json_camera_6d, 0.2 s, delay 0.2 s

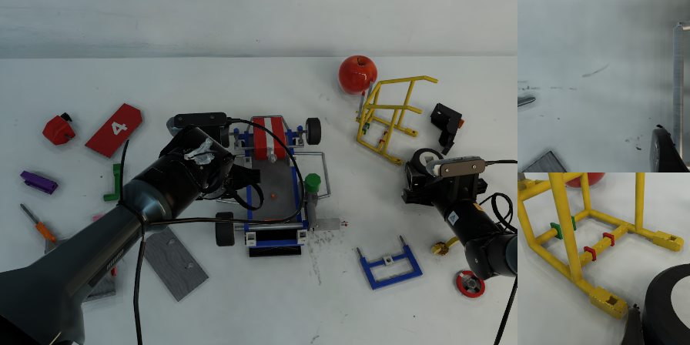R 314 -10 794, -14 -58 80, 99 -13 8, 58. L -72 21 687, -2 17 99, 100 -5 3, 22. Camera 684, 0 -53 -85
{"right": {"position": [0.314, -0.010, 0.794], "rotation": [-0.057, -0.804, -0.591, 0.989, -0.126, 0.076], "gripper": 0.058}, "left": {"position": [-0.072, 0.021, 0.687], "rotation": [-0.054, -0.984, 0.167, 0.998, -0.050, 0.030], "gripper": 0.022}}

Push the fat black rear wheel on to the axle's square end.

{"right": {"position": [0.314, -0.011, 0.792], "rotation": [-0.057, -0.805, -0.591, 0.989, -0.127, 0.077], "gripper": 0.017}, "left": {"position": [-0.072, 0.021, 0.686], "rotation": [-0.055, -0.984, 0.167, 0.998, -0.051, 0.029], "gripper": 0.022}}
